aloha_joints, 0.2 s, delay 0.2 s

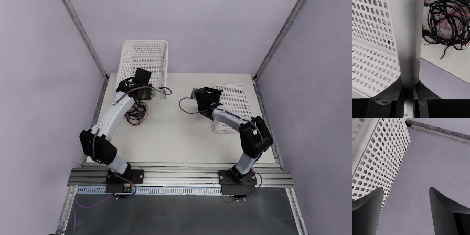R joints 33 100 67 -7 53 -60, 427 -216 192, 82 -43 -38, 37 -12 92, 60. L joints -22 90 93 -58 -13 73, 384 229 265, 60 0 -80, -80 1 -60, 8. Camera -174 28 972, 50 0 -87, 1 -100 0
[-0.390, 1.572, 1.619, -1.016, -0.232, 1.266, 0.09, 0.570, 1.741, 1.166, -0.118, 0.923, -1.051, 0.68]

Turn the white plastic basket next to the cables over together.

[-0.390, 1.572, 1.619, -1.016, -0.232, 1.266, 0.00, 0.418, 1.517, 0.898, 0.321, 0.397, -1.442, 0.68]
